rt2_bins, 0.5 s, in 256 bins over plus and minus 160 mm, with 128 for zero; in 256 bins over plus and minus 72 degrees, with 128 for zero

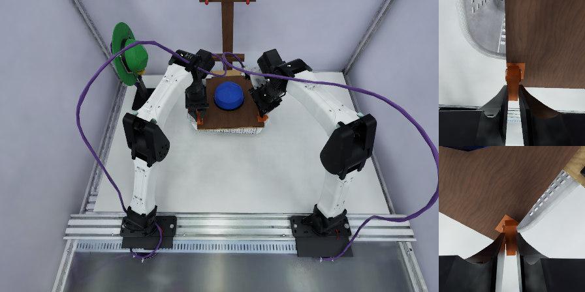R 386 -117 166, 32 24 -92, 59 -81 0, 12. L 371 125 162, 13 4 -99, 5 -100 -3, 12. Camera -117 18 842, 47 4 -88, 0 -100 -4

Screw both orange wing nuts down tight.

0 126 129 127 127 128 67 237 128 128 128 127 128 122 237
